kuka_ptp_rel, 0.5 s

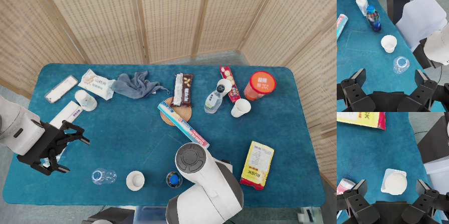R joints 11 -18 22 -164 -9 134 93, 279 -131 130, -6 -30 -95, -98 18 1, 85. L joints 14 -30 10 -148 -16 96 95, 286 289 293, -21 -45 -87, -91 42 0, 85. Camera 244 13 849, 36 3 -93, 11 -99 1

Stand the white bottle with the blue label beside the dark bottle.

R: PTP_REL {A1 2.08, A2 -7.20, A3 -3.90, A4 5.20, A5 1.63, A6 -11.83, A7 -4.86}
R: GRIP(85.0)
L: GRIP(85.0)
